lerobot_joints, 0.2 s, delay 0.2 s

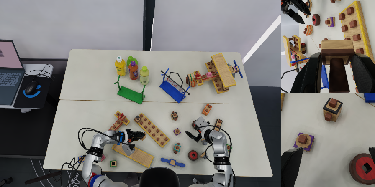R joints -26 -47 2 6 16 36 55, 326 -205 78, 54 53 -65, 70 -71 -1, 81. L joints -36 51 -18 11 21 -65 -43, 260 59 126, 16 -87 -48, -16 45 -88, 31. Camera 41 49 1048, 44 2 -90, 2 -100 -2
{"right_j1.pos": -26.2, "right_j2.pos": -47.0, "right_j3.pos": 2.1, "right_j4.pos": 5.7, "right_j5.pos": 15.7, "right_j6.pos": 36.3, "right_j7.pos": 55.5, "right_grip.pos": 99, "left_j1.pos": -36.0, "left_j2.pos": 51.5, "left_j3.pos": -18.3, "left_j4.pos": 10.6, "left_j5.pos": 21.0, "left_j6.pos": -65.2, "left_j7.pos": -43.0, "left_grip.pos": 38}

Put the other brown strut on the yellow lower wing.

{"right_j1.pos": -26.2, "right_j2.pos": -47.0, "right_j3.pos": 2.1, "right_j4.pos": 5.7, "right_j5.pos": 15.7, "right_j6.pos": 36.3, "right_j7.pos": 55.5, "right_grip.pos": 99, "left_j1.pos": -39.2, "left_j2.pos": 50.5, "left_j3.pos": -19.9, "left_j4.pos": 8.7, "left_j5.pos": 23.0, "left_j6.pos": -64.9, "left_j7.pos": -44.9, "left_grip.pos": 20}
